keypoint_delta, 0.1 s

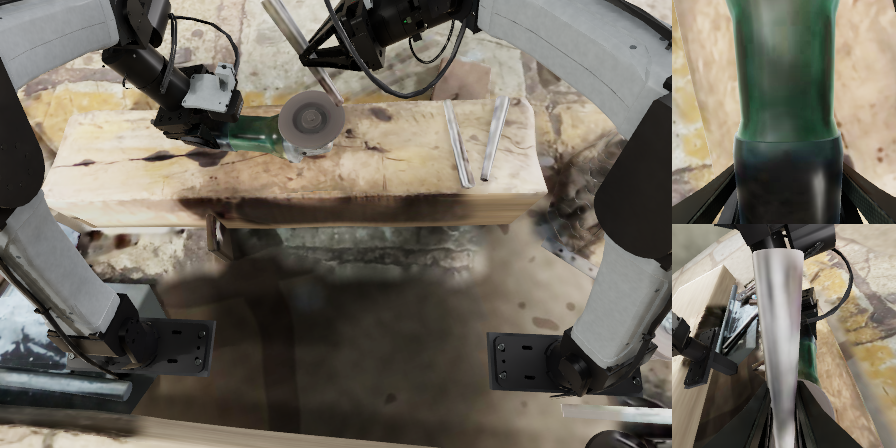R -38 439 355, -89 44 -9, 11 41 91, 19. L -207 604 344, 40 91 -9, -19 -1 -98, 58. Camera 787, -2 96 28, 100 2 0

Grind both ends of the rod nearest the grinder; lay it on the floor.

R501499499502508517498492483 L500500500508501541492500460
